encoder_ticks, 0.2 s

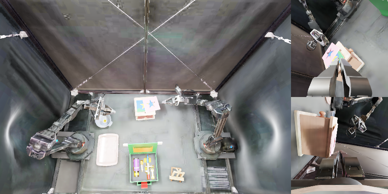R joints -70 20 39 106 79 -70, 288 -139 143, -2 100 -4, -16 4 99, 0. L joints 73 -24 51 -80 69 -17, 172 203 244, -4 -94 -34, -64 28 -72, 0. Camera -204 20 1248, 43 -2 -90, 0 -100 2
1257,2278,2487,3251,2943,1249,0,2883,1774,2630,1143,2828,1856,0

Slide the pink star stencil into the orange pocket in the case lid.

1293,2289,2567,3406,2946,1202,0,2883,1774,2630,1143,2828,1856,0
